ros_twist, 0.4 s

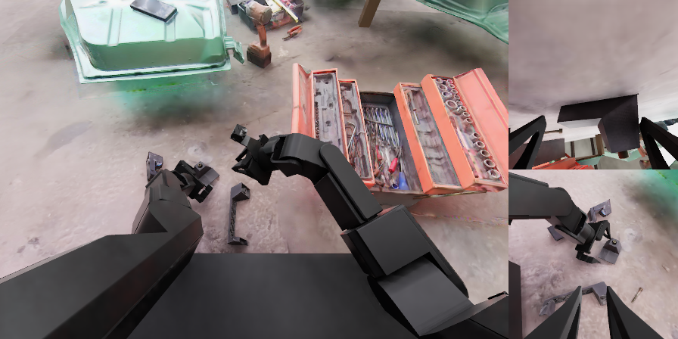R 510 67 271, 23 73 -65, 95 -30 0, 25. L 593 222 28, 54 -28 -79, 65 74 19, 99. Base. Camera 219 27 758, 49 0 -87, 0 -100 0

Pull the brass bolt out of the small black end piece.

right_twist: {linear: {x: 0.000, y: 0.000, z: 0.000}, angular: {x: 0.00, y: 0.00, z: 0.00}}
right_gripper: {position: 0.025}
left_twist: {linear: {x: 0.003, y: -0.007, z: -0.012}, angular: {x: -0.01, y: 0.00, z: 0.00}}
left_gripper: {position: 0.099}
cmd_vel: {linear: {x: 0.000, y: 0.000}, angular: {z: 0.000}}
